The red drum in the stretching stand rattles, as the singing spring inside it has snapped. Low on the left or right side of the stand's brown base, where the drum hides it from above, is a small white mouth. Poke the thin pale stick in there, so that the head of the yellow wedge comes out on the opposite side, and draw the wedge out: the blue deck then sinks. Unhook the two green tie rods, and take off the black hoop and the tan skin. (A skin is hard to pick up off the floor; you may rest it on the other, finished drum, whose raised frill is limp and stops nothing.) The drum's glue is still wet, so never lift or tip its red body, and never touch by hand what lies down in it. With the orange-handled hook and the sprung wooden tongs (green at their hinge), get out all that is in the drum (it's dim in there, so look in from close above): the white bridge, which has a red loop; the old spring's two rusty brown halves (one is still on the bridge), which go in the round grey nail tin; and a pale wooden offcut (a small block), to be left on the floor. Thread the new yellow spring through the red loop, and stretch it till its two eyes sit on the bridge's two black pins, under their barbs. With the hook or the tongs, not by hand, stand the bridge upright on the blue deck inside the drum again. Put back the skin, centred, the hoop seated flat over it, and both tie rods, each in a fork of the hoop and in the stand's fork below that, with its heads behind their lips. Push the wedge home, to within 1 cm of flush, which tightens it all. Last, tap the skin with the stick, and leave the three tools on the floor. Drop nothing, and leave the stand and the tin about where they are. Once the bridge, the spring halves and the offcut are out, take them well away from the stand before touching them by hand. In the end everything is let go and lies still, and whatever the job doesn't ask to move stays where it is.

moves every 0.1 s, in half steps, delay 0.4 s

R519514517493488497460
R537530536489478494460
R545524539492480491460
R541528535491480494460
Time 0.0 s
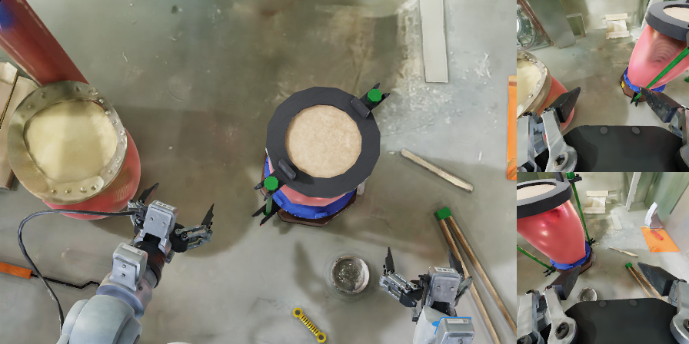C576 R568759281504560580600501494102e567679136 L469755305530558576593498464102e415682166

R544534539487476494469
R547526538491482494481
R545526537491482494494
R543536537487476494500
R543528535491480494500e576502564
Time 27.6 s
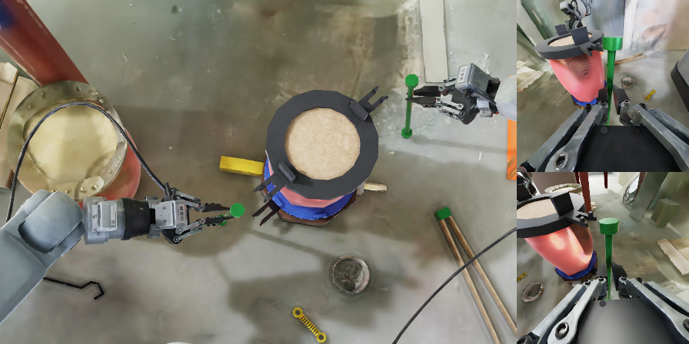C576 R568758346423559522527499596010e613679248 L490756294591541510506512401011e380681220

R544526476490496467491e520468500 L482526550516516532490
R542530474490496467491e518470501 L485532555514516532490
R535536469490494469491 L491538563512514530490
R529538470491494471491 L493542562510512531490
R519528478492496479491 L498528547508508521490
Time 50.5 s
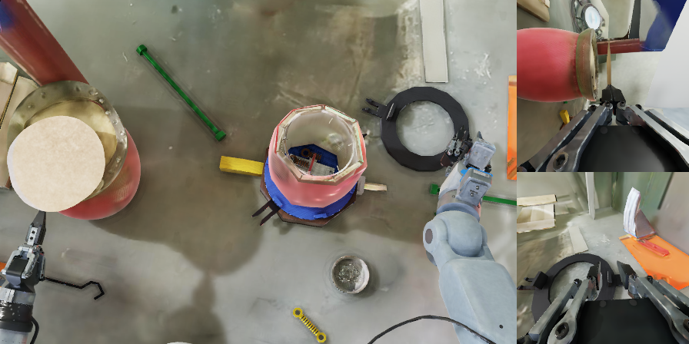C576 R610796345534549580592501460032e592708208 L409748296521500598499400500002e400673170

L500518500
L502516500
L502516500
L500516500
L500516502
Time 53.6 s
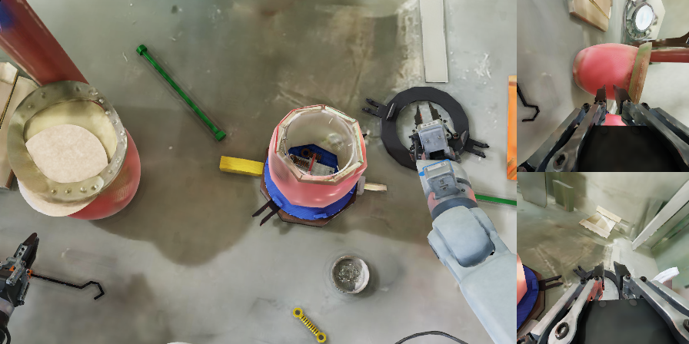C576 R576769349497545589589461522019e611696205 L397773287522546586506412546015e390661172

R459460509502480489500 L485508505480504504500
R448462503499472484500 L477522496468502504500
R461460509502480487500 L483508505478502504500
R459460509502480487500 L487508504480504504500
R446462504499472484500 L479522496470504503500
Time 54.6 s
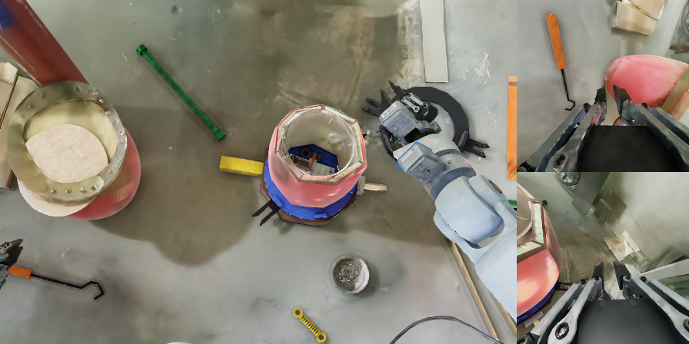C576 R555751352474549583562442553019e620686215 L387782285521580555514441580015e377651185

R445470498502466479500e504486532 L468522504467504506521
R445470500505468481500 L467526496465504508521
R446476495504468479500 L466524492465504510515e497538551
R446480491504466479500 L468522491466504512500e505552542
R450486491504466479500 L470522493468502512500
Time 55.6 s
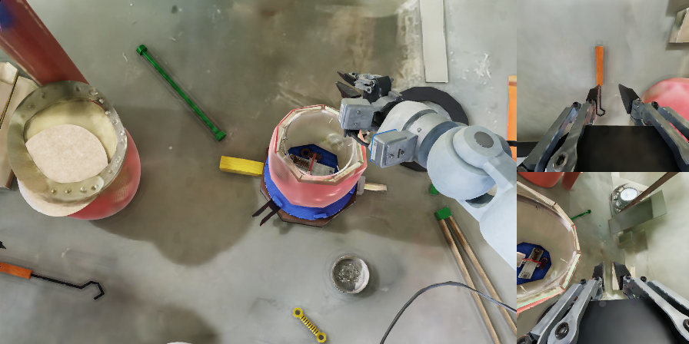C576 R531740349454560565503428569019e623677231 L372795278509599496522502597035e370659212

R487500496503490493500 L496524499
R483500495501490494500 L500526498496500501500e519538505
R485498497501490494500 L498520500e519534505
R487498498501492496500 L501516506498498500500
R489498498501494496500 L495512505
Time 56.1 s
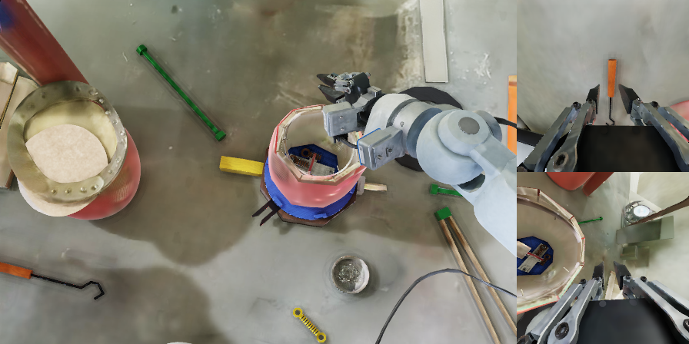C576 R524739347450564558481427566019e622674237 L367799275501597477524522595035e373670221

R489500498501494496500 L498514502498500500500
R489498498501492496500 L498514500
R489498498502494498500 L500512502
R494498499 L500506502
R496500499
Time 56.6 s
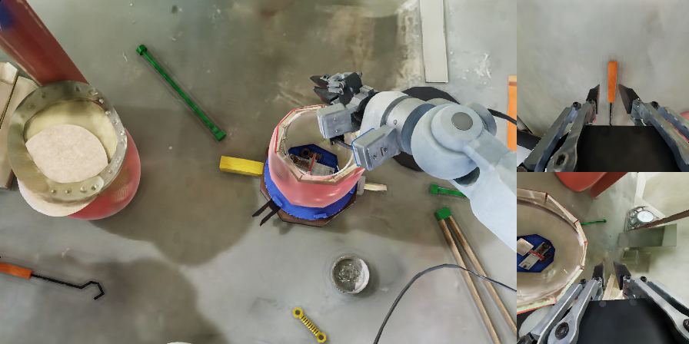C576 R521739346449566555474428564019e622673240 L366804274500597474523525594035e377676222

R496498499
hold
hold
hold
hold
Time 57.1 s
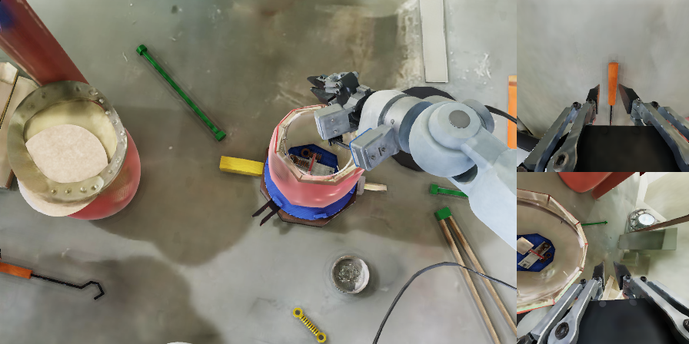C576 R520739346448567554471428563019e622672240 L366806274500597474523526594035e378677222

R514502477492498503500 L500502502513500496500
R531504456487496506500 L500506502527500493500
R546506449483498507500 L494508487529502493500
R540506448483498509500 L496508489531502492500
R540504448485496509500 L496506491531500492500
R542506448483496509500 L498506488531500490500
R542504448483498509500 L496508489531500490500
R544504450485498509500 L494508487531500492500
R543506448483498509500 L492518487519498495500
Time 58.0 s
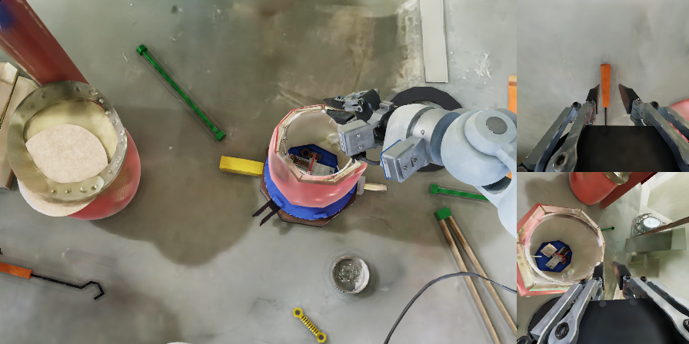C576 R527740335443569544474434570019e627668233 L366808277506600499525499597035e376671212

R542506448483498507500 L494528487506498499500
R544506450483498507500 L494522499
R544506450483498509500 L500514498
R546508449485498509500e510488464 L497506496500500500465e492494512
R544508452485498507500e509490468 L500504498500500500465e490490512
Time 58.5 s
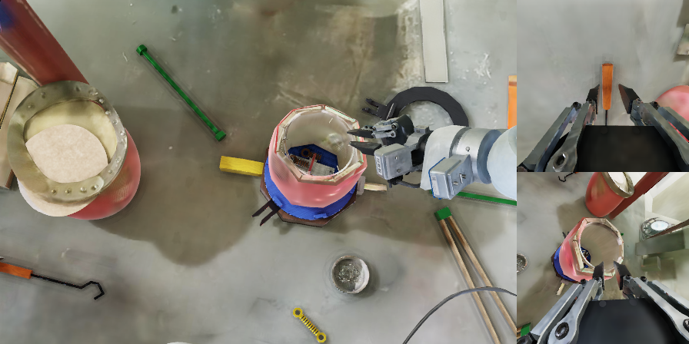C576 R537741321436570532477443579019e633663224 L366811276513596523524475594035e377669201

R527506471491500504500 L495502497498500500475
R520502484494500503500 L497484494500502502482
R513500483495498505500 L497470494501506504482
R518504485494500503500 L498464498503506504482
R514504487 L500470500
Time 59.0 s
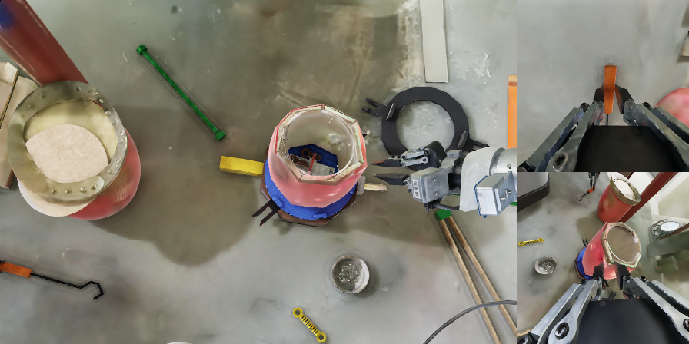C576 R547742308430569521478452585019e636659216 L366814276513596524524474593019e377670203

R510502488496500501500 L500476498500504502490
R508502488 L500480498e488474502
R506502491496498501500 L498482500500502502490
R509502492 L498484498500502502490
R507500495 L500484498500502502490
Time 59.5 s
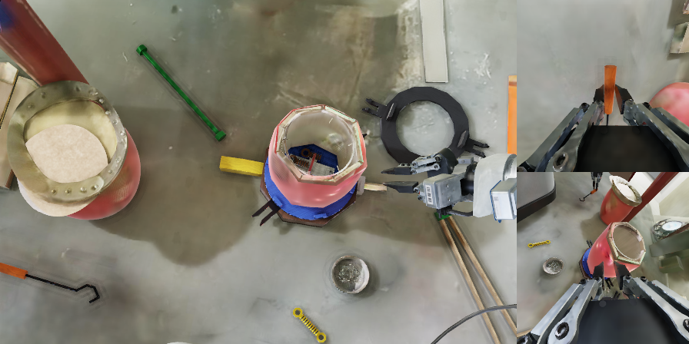C576 R550742305428567518479455587019e636657214 L366807276512596525528473592019e375664201

R507500493498500502500 L498484500502504502490
R503500495 L500490498
R504502497 L497498496
hold
hold
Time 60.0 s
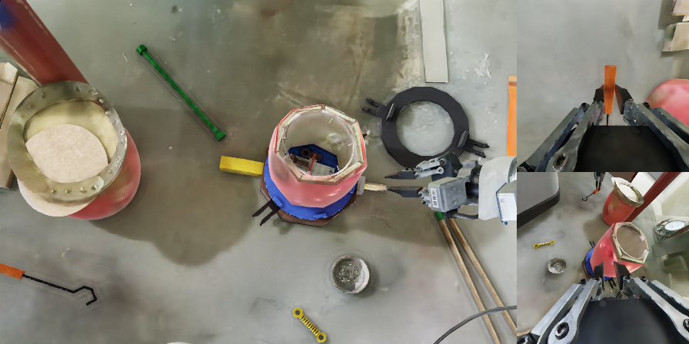C576 R551742303428567516479457588019e637656214 L366803276511596525530473591019e373660201

hold
L527460503511508502490
L558420508521514504490
L582400506527520503490
L586398505527520501490
L582396506527520501490
L581396510527520503490e532450427
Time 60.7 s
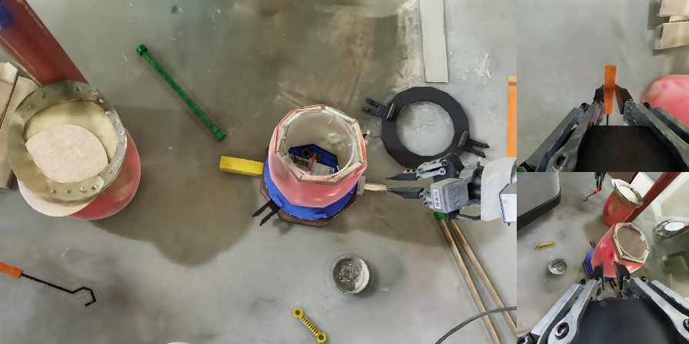C576 R551742302427567515479457588019e637656213 L368798277510595530534468588019e373655197

L579398508527518503490e538454428
L579396510527518501490
L579398510527518501490
L579400512527518503490
L582404514529520503490
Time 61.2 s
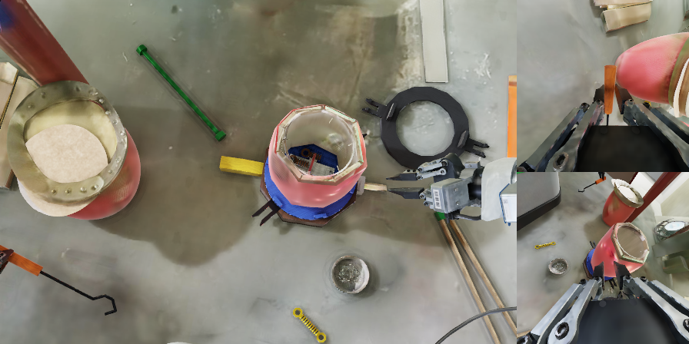C576 R552742302427567515479457588019e637656213 L387773279514586550550450571019e377640181

L584406517529522503490e548480449
L587412519529520503490e548494451
L588412527531520501490
L595418532531522501490
L593426530531522501490e523516480
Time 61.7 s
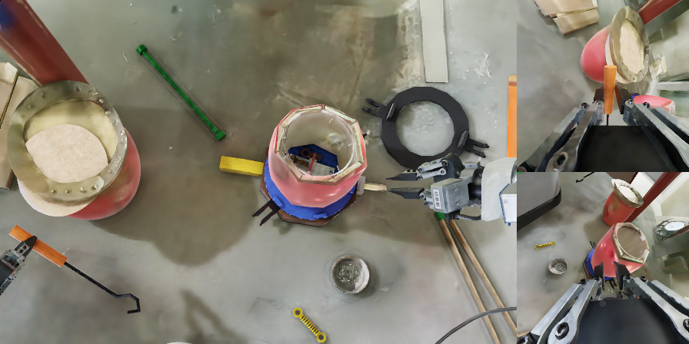C576 R552742302427567515479457588019e637656213 L407748282522572566562437547019e386629168

L599428533533522500490e520530484
L598428539533522500490
L603428541533524500490
L601430541535524500490
L600430539534524498490
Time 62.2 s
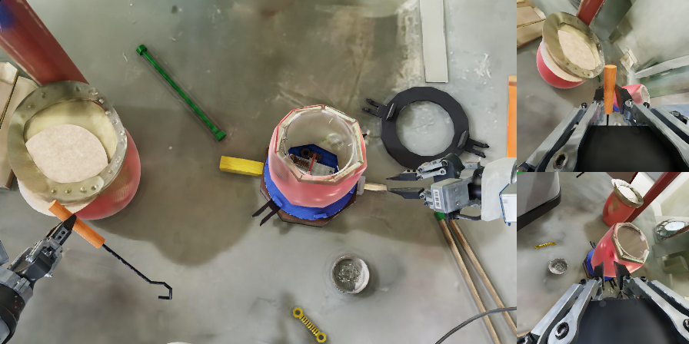C576 R552742302427567515479457588019e637656213 L429728290535552578570431515019e393630161

L600430539532524498490
L600428539533524500490e484570533
L600428539535524500490e483578542
L585440534529522501490
L572454528523518502490
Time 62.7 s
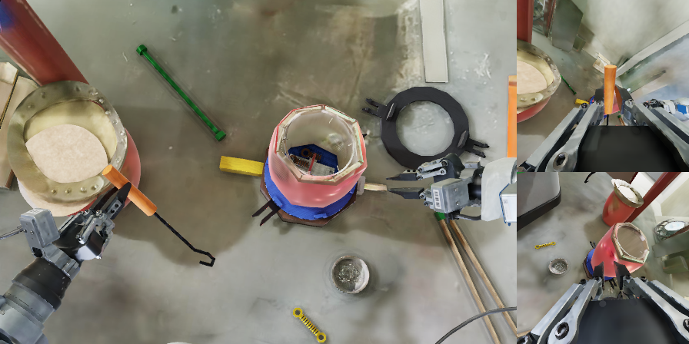C576 R552742302427567515479457588019e637656213 L454711299552530580571432480019e391641165

L563460525521516502490
L541472515514510500490
L541478515515510503490
L556478516517514505490
L565468521519516505490
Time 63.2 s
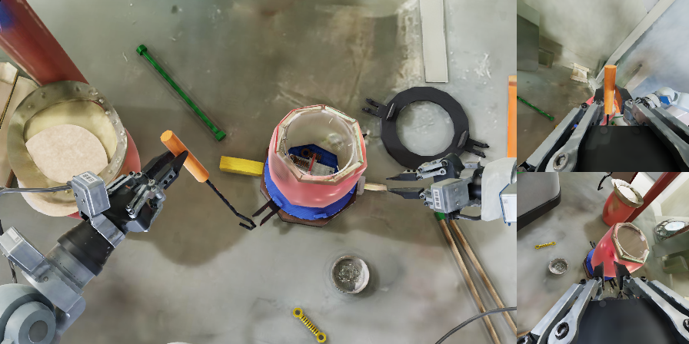C576 R552742302427567515479457588019e637656213 L476697308566512574565442451019e386656175

L567474521519516507490
L569476520520516509490
L562480519518516509490
L564484519520516511490
L568488518521518513490e511556573
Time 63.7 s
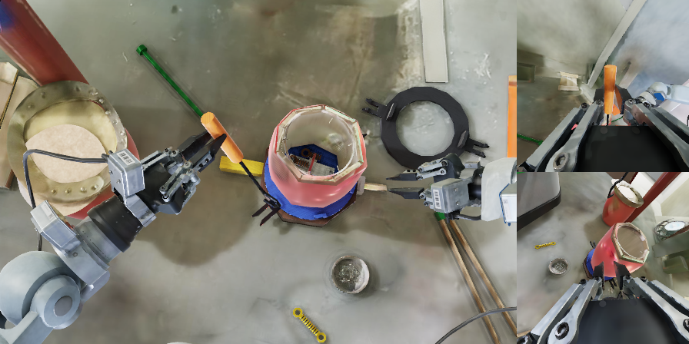C576 R552742302427567515479457588019e637656213 L489690312574504567560453435019e383667188

L564488517516516511490e514550567
L562486517518516511490
L564490517518516511490
L560492516516514511490
L536492510509508506490
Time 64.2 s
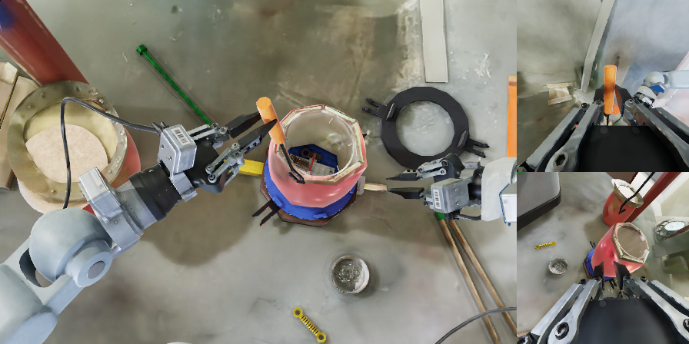C576 R552742302427567515479457588019e637656213 L506687316583502555553471420019e383680205

L530492507509508505490
L532496507509508506490
L530496509509506505490
L525496506507506503490
L521498504505506503490
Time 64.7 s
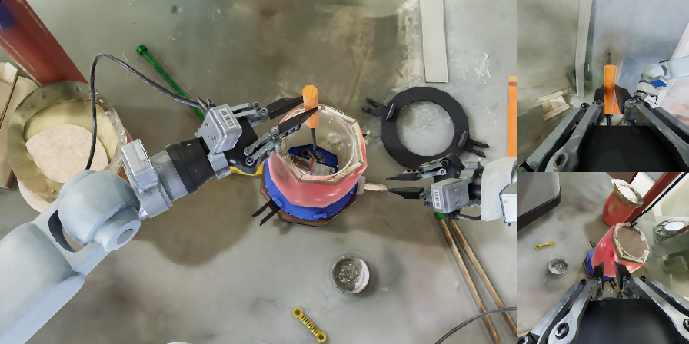C576 R552742302427567515479457588019e637656213 L519685319589503546546487412019e386688220

L517496505505504503490
L515496503505504503490
L515498503
L515498503505502503490
L513498502
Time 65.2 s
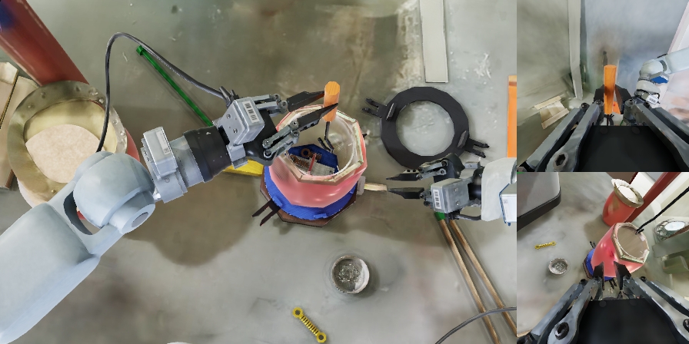C576 R552742302427567515479457588019e637656213 L525684320591504541541494409019e389692228

L507496503
L500498502
hold
hold
L502530502500494500490
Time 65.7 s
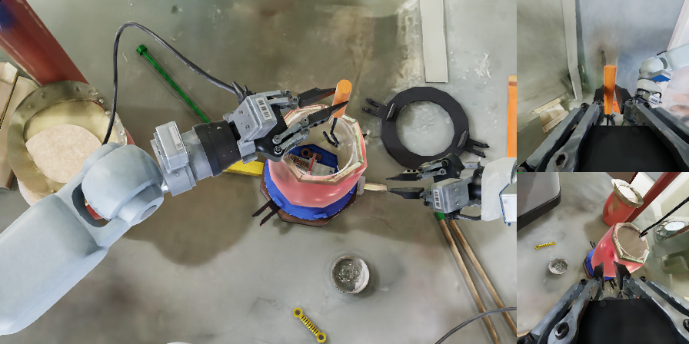C576 R552742302427567515479457588019e637656213 L529683321592506539539498408019e391693231

L504560501498488500490
L508580497494486501490
L508578497496484503490
L509578496498484502490
L511576496496484501490
L510578498496482501490
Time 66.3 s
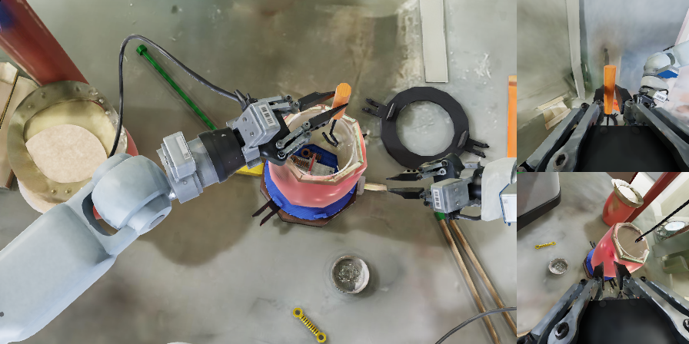C576 R552742302427567515479457588019e637656213 L529690322589506544544498410019e393695228

L511578496496480501490
L511580494496480501490
L511578494496482501490
L509580496496482503490
L509566496496486503490
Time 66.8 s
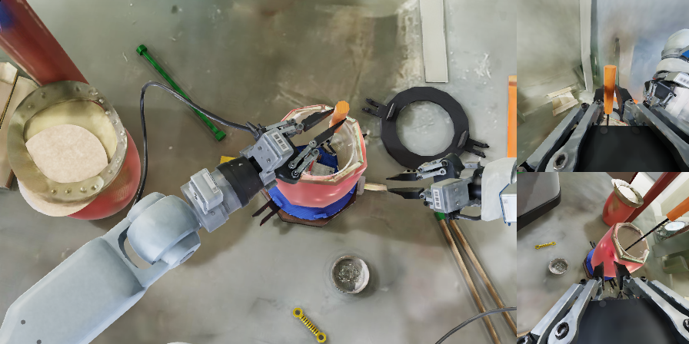C576 R552742302427567515479457588019e637656213 L531708323581507558558499419019e400700219

L507560495496492501490
L504558497
L500562498
L500558500e523510490
L500532500e519506491
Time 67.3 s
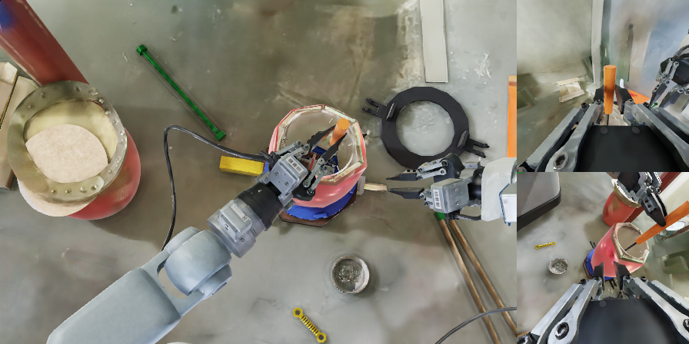C576 R552742302427567515479457588019e637656213 L533725322572509569569498428019e409705212

L498514500
L491500506
L482496511
L476494514
L478490516
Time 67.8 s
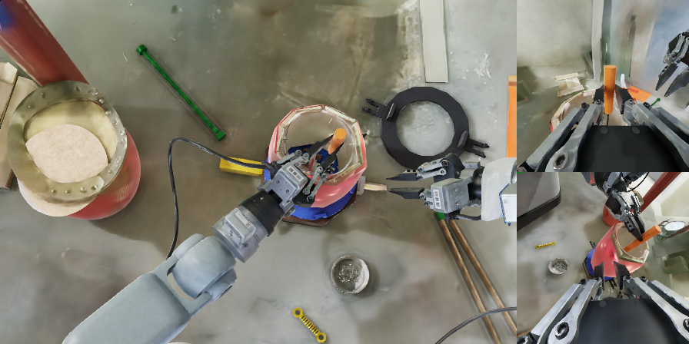C576 R552742302427567515479457588019e637656213 L533736322571510569570498429019e413707210

L478490514
L478490516
L486494511
L495494505
L502482502
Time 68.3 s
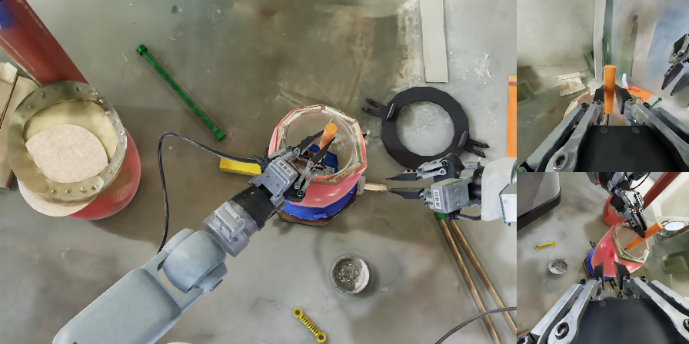C576 R552742302427567515479457588019e637656213 L529736324571510569570498429019e411706211

L505466503
L503454504
L501450504
L500448502
L500446500
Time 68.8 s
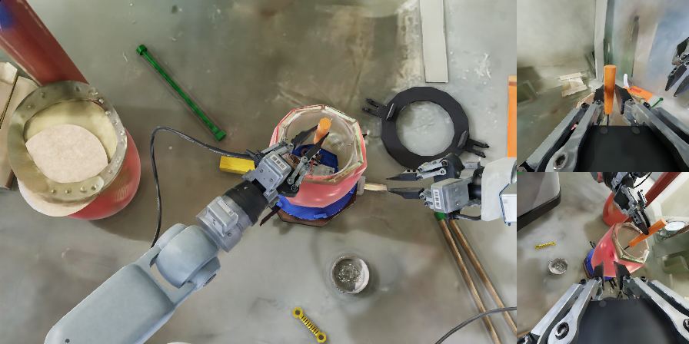C576 R552742302427567515479457588019e637656213 L528734326571511569570498429019e409705212

L499428494502504498490
L498414488502510498490
L498396486502514498490
L496392487504518497490
L496380491506520497490
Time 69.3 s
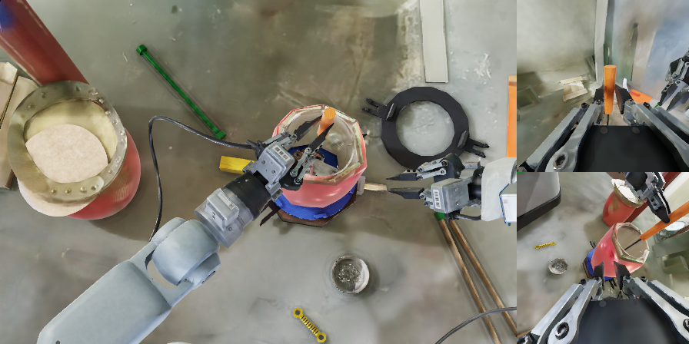C576 R552742302427567515479457588019e637656213 L528723326572511569570498428019e407704212

L493378495506522497490
L493370497507524495490
L490370500507524495490e478486549
L490370500507524495490e485488553
L488370500507524493490
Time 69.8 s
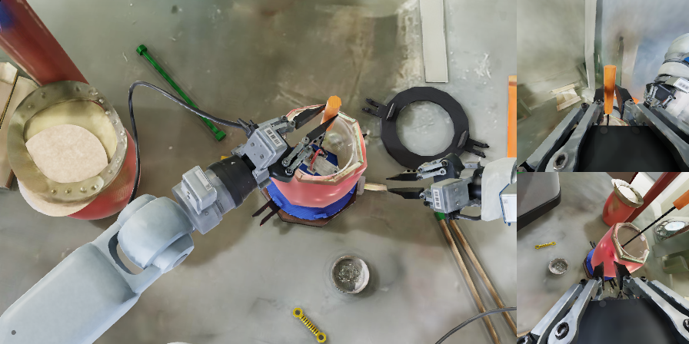C576 R552742302427567515479457588019e637656213 L527700322581511557558497419019e398699218

L492420503506512497490
L495468505
L502494498
L500496500
hold
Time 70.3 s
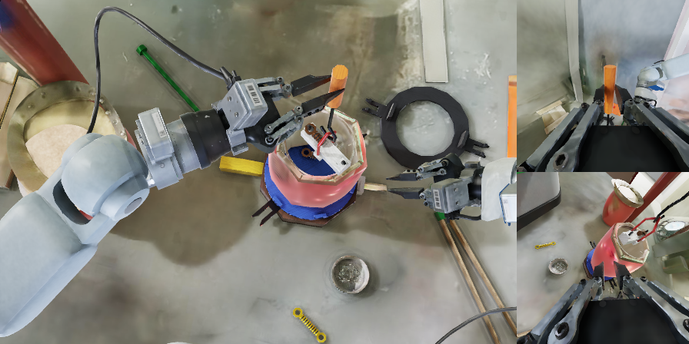C576 R552742302427567515479457588019e637656213 L525671321592505539539497408019e392695230

hold
hold
hold
hold
hold
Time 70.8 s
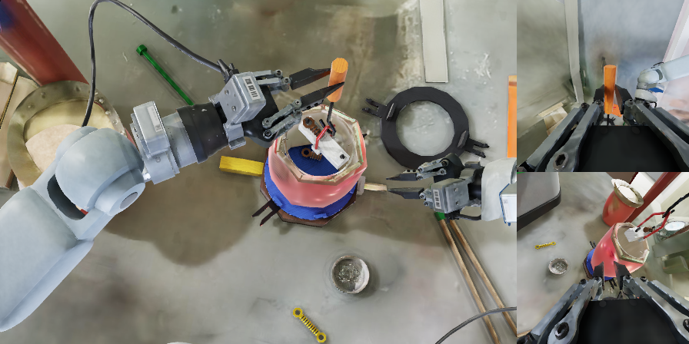C576 R552742302427567515479457588019e637656213 L525669322592505539539498408019e392694232

hold
hold
hold
hold
hold
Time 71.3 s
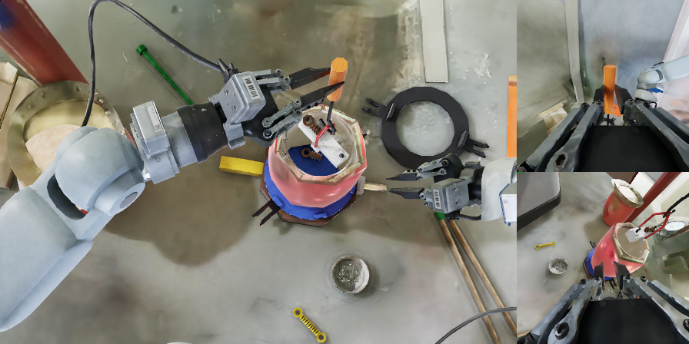C576 R552742302427567515479457588019e637656213 L525669322592505539539498408019e392694232

hold
hold
hold
hold
hold
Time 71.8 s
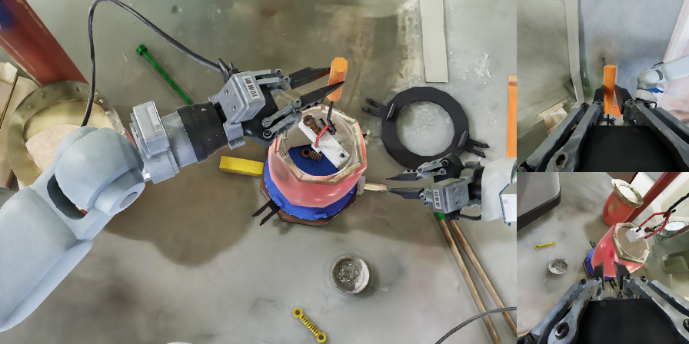C576 R552742302427567515479457588019e637656213 L525669322592505539539498408019e392694232

hold
L473494511497498505490
L445490522495494509490
L430488529496490513490
L451496519495494509490
L448496517495494509490
L437500521492492512490e452442492
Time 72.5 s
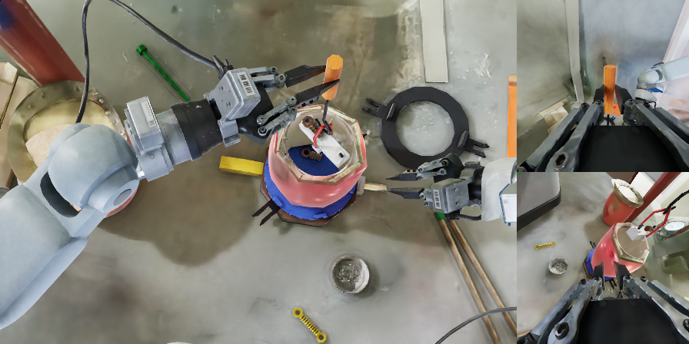C576 R552742302427567515479457588019e637656213 L522668323592507540540497408019e390692232

L429498525494490513490e446430491
L432518516495488515490
L432536508493486516490
L456530502494490509490e474458468
L470542491495492507490e479462463
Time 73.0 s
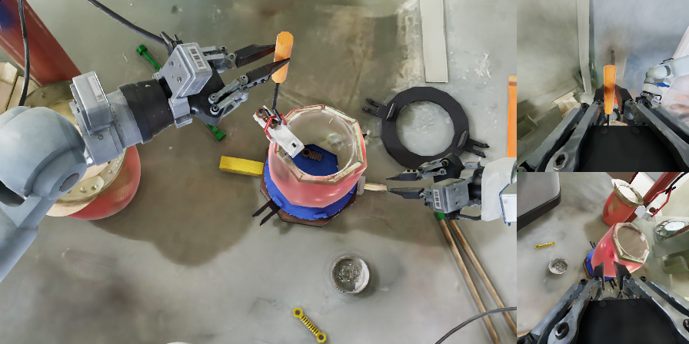C576 R552742302427567515479457588019e637656213 L507666328588517545546497411019e382683230

L474562482495492507490
L478568478495490505490
L482568477494490503490
L487570472494492503490e501486447
L487574472495492505490e501486449
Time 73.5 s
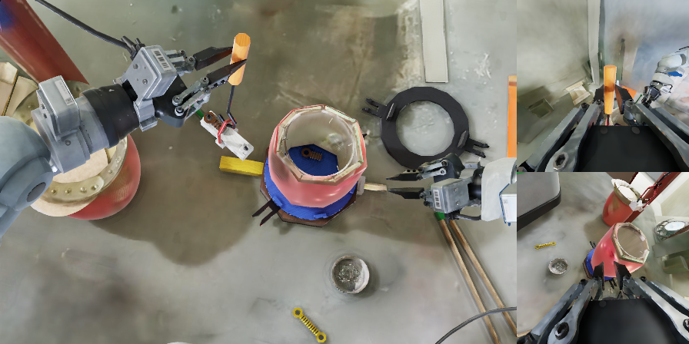C576 R552742302427567515479457588019e637656213 L495673329581526552554498416019e375672222

L492558475494494503490
L493556473494494503490
L491564471497492505490
L492576465492490503490
L495556472492492501490
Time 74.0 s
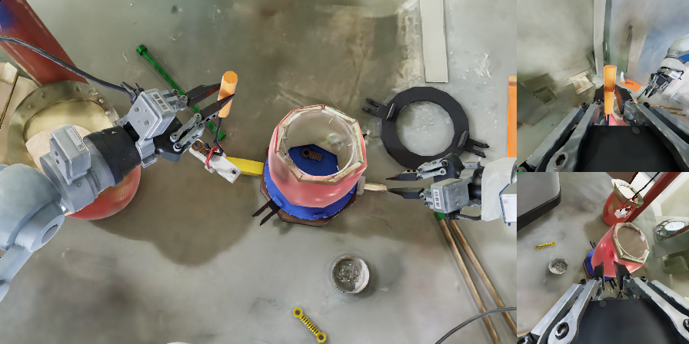C576 R552742302427567515479457588019e637656213 L490689324576531557560498420019e376671209

L497554470494492503490
L496560464495490505490
L496572454491490504490
L498550468492492503490
L498552466492490503490
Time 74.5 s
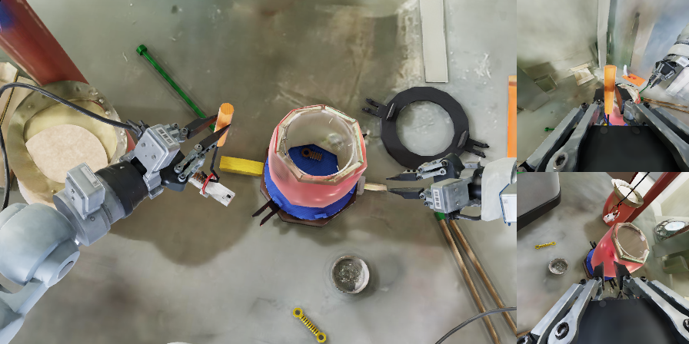C576 R552742302427567515479457588019e637656213 L488702318571534562566498425019e379670199

L499558460493488505490
L503570447489488506490
L503550461491492504490
L503548461491490504490
L499556458491486506490
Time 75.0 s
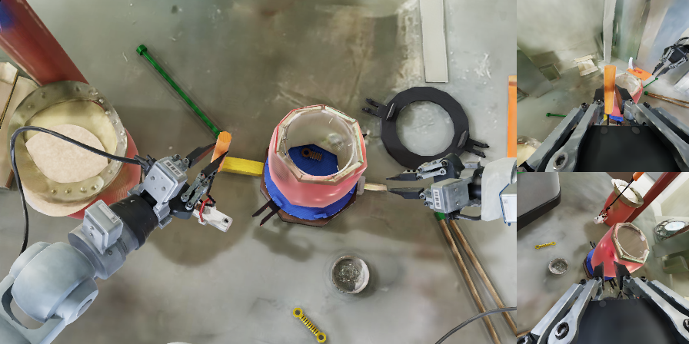C576 R552742302427567515479457588019e637656213 L487715311563539567573499432019e382669191

L502566445489486506490
L502550457492490503490
L504550457491490504490
L500558453491488506490
L502568445489486506490
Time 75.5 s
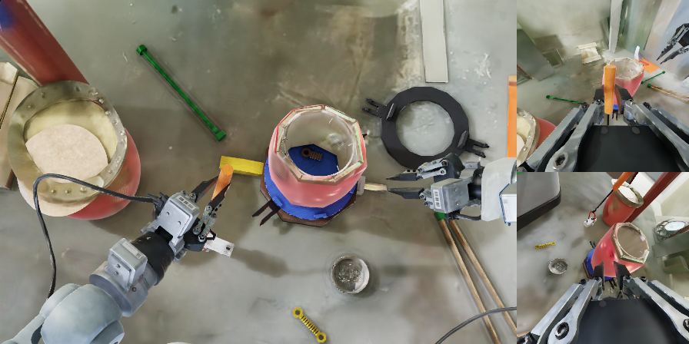C576 R552742302427567515479457588019e637656213 L487728302554546570580498440019e387669182

L503550459491490504490e531502468
L503548469492494503490
L500554478496496503490
L499560482
L498554490
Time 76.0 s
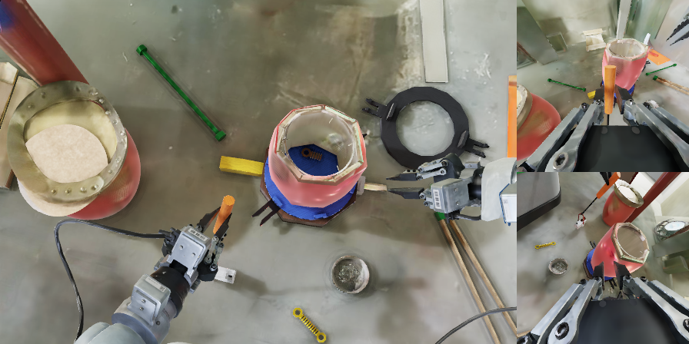C576 R552742302427567515479457588019e637656213 L487741292544553573586498449019e394670175

L501548492
L505546491
L520530488
L534514486
L540496485
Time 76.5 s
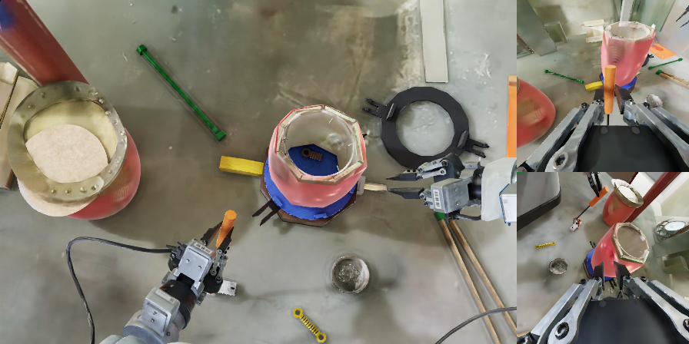C576 R552742302427567515479457588019e637656213 L487752289542554573587498451019e398673172

L538488485
L530440488498506500490
L525400490498512500490
L515420495502508498490
L506470497
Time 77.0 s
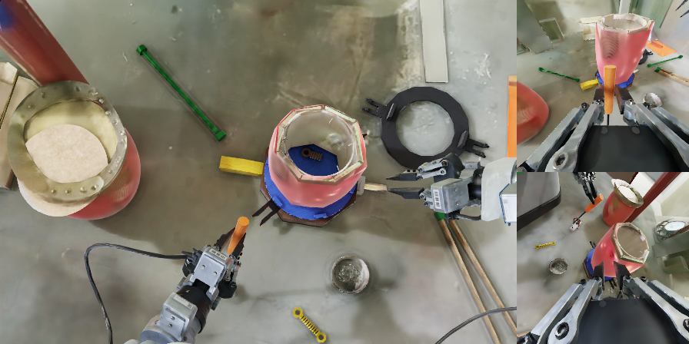C576 R552742302427567515479457588019e637656213 L493755286542555572587498451019e401677172

L499504494
L499506494
L499506494
L499506494
L499506494
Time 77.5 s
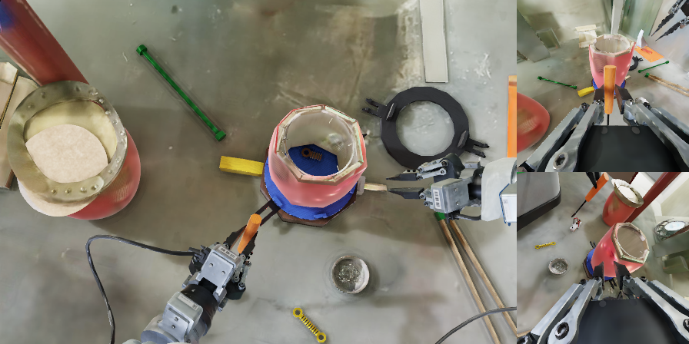C576 R552742302427567515479457588019e637656213 L497742285546554570585498447019e399674172

L499506494
L499504496
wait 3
L480508500495516505490
L462514501490530510490
L445508512492534514490
L447506511492534512490
L445512510490534514490
